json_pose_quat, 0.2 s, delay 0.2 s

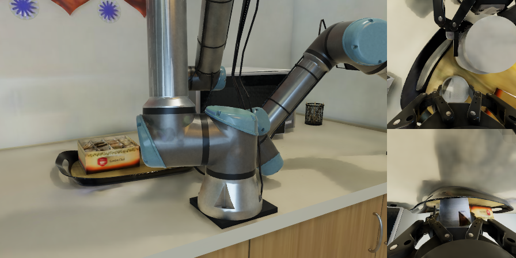R 326 379 59, 83 38 -42, -41 91 1, 81. L 422 378 17, 0 0 -100, -41 91 0, 73. Camera -603 833 372, 85 -47 -23, -49 -87 0
{"right": {"position": [0.326, 0.379, 0.059], "rotation": [0.528, -0.174, 0.823, 0.117], "gripper": 0.081}, "left": {"position": [0.422, 0.378, 0.017], "rotation": [0.000, -0.210, 0.978, 0.001], "gripper": 0.073}}

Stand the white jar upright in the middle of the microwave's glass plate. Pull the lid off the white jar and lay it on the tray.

{"right": {"position": [0.327, 0.378, 0.056], "rotation": [0.526, -0.175, 0.824, 0.114], "gripper": 0.042}, "left": {"rotation": [0.001, -0.210, 0.978, 0.002], "gripper": 0.084}}
